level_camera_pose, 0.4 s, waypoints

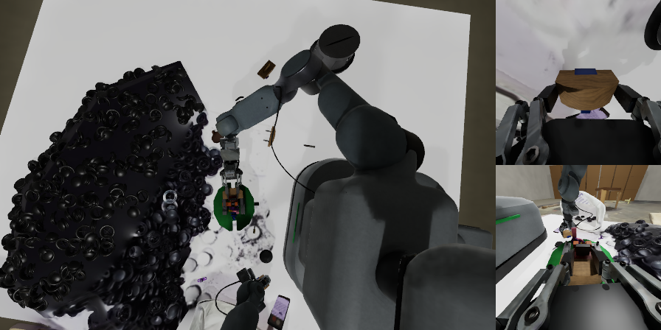R -62 985 -19, 4 30 -95, -100 -6 -6, 33. L 51 1173 -425, 14 97 -22, 84 0 55, 84. Camera 1187, 0 99 12, 100 0 0
R485746245504530405400494494033 L513793144514597478584500555084

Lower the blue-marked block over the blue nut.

R485745248504530405400494494033 L513786144514597479584500555044
